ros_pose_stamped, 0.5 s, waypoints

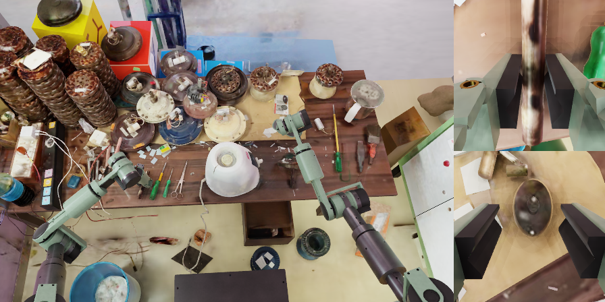R 733 -281 31, 42 -26 -87, -52 -85 1, 44. L 518 334 27, 9 -2 -100, -27 -96 0, 16. Camera 63 15 1348, 40 -2 -91, -5 -100 0
right_pose: {position: {x: 0.7332, y: -0.2814, z: 0.0309}, orientation: {x: 0.931, y: -0.262, z: 0.245, w: 0.072}}
right_gripper: {position: 0.0438}
left_pose: {position: {x: 0.5179, y: 0.3342, z: 0.0269}, orientation: {x: 0.990, y: -0.135, z: 0.045, w: 0.004}}
left_gripper: {position: 0.0163}

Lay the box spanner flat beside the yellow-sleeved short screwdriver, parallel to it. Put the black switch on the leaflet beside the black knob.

right_pose: {position: {x: 0.7401, y: -0.2828, z: 0.0216}, orientation: {x: 0.930, y: -0.262, z: 0.246, w: 0.072}}
right_gripper: {position: 0.0201}
left_pose: {position: {x: 0.5181, y: 0.3342, z: 0.0208}, orientation: {x: 0.990, y: -0.134, z: 0.045, w: 0.003}}
left_gripper: {position: 0.0286}
